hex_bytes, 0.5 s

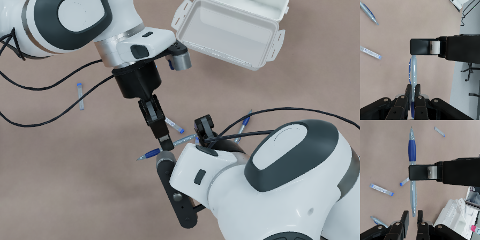R 52 631 271, -17 71 69, -35 -70 63, 17. L -18 641 255, 35 71 -62, 18 -70 -70, 8. Camera 799, 1 90 43, 100 -1 0

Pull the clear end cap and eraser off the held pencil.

8037FF7FC7FA80180DF70800800800800800800FF7
